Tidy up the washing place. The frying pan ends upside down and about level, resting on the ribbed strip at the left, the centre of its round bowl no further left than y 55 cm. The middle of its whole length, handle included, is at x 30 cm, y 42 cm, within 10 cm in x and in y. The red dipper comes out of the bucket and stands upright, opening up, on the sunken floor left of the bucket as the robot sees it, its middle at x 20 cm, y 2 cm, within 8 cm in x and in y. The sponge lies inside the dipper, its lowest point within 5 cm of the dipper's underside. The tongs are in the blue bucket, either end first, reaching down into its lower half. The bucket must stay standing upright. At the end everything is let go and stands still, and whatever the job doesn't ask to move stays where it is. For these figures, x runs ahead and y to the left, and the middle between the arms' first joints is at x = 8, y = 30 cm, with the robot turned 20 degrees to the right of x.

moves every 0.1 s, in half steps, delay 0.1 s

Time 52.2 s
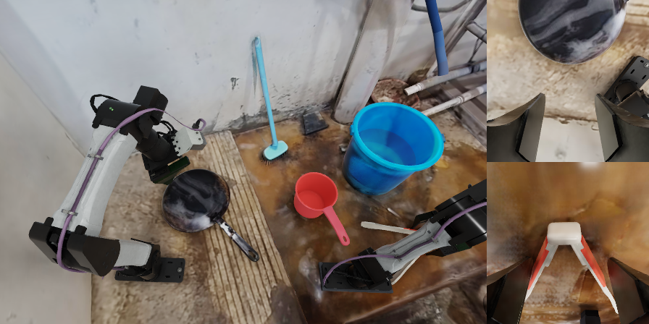C557 R663728321507600500523498403070 L456662347528595516539504408057

R478514503505498507460
R480514505505498507460
R480514503505498507460
R480514503505498505479
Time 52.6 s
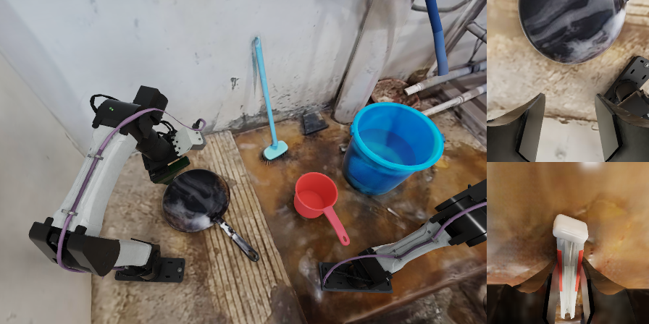C557 R662728321507600500523498403023 L456662347528595516539504408057

R480512503505498505479
R478514503505498505479
R478512503505498507490
R478512503503498508490
R478512503503498508490
R480512503505498505490
R480512503505498505490
R480512503505498505490
R478512503505498507490
R478512503505498507490
R469502496502498512490
R461490491500496516490
R462458489502494514490
R462426487502492514490
R469378494507486507490
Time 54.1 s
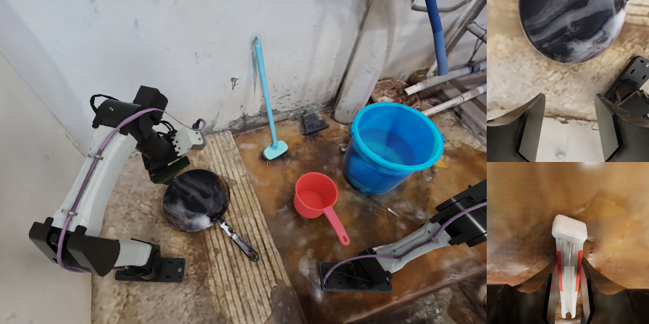C557 R660727320504600499523498403022 L456662347528595516539504408057

R489340509513478494490
R499318522520472481490
R491314525520470479490
R478320529519466477490
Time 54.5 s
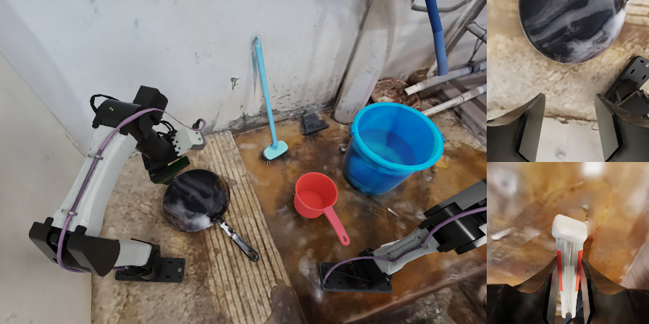C557 R665702323516598507530502404022 L456662347528595516539504408057

R470324534519464475490
R461326541520462471490
R459324546522462467490
R458324550525462462490
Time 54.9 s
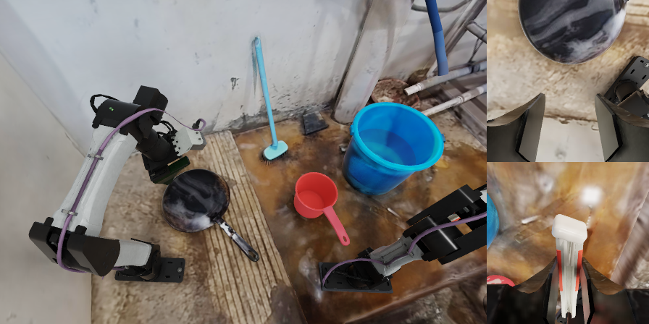C557 R665676329531593520543505410022 L456662347528595516539504408057

R459324554527462460490
R456330564529462462490
R455334574532462464490
R451344589536462465490
